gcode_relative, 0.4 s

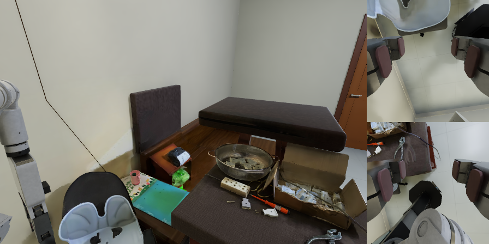R 181 -510 268, 30 0 -95, -66 -72 -21, 101. L 443 441 -27, -6 -1 -100, -65 -76 5, 102. Base. Head 0 19. Camera 45 -1 494, 94 0 -33, 1 -100 1

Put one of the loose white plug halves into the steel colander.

M100 (base) 15.2 -6.4 1.8
